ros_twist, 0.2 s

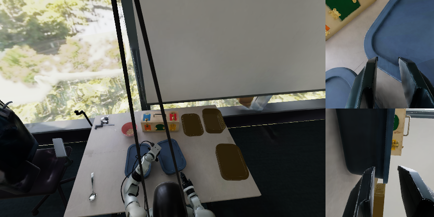R 256 -85 66, 94 33 -13, 12 4 99, 24. L 407 68 106, 72 -37 -59, -60 -76 -26, 24. Camera -65 19 1007, 70 0 -72, -2 -100 -2

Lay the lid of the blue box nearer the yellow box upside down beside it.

right_twist: {linear: {x: 0.000, y: 0.000, z: 0.000}, angular: {x: 0.00, y: 0.00, z: 0.00}}
right_gripper: {position: 0.024}
left_twist: {linear: {x: 0.001, y: -0.001, z: -0.003}, angular: {x: -0.02, y: 0.01, z: -0.01}}
left_gripper: {position: 0.021}
